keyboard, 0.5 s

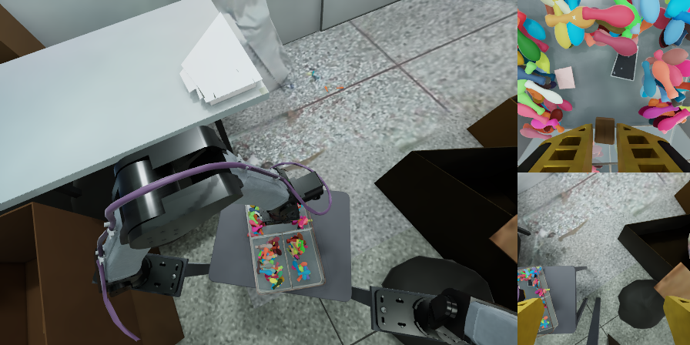R 382 244 178, 8 87 48, 99 -2 -14, 93. L 12 672 139, 0 100 1, 100 0 10, 15. Camera 561, -6 92 38, 100 7 0

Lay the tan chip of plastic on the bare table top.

L> a50 r35 w44 j1 x6
